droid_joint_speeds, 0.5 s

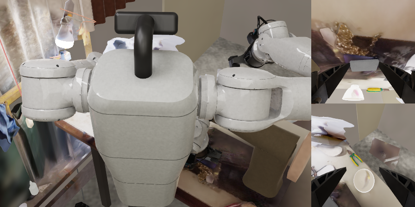R joints -32 -8 17 -111 96 43 -19, 461 -311 220, 55 14 -83, 26 -96 1, 89. L joints 33 -97 28 -93 62 7 -73, 223 -167 24, 39 -19 -90, 43 90 0, 90. Camera -574 -55 1093, 69 4 -72, 6 -100 0

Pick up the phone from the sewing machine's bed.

[0.00, 0.00, 0.00, 0.00, 0.00, 0.00, 0.00, 0.01, -0.02, -0.02, 0.03, 0.04, -0.03, 0.01, 0.06, 0.00]
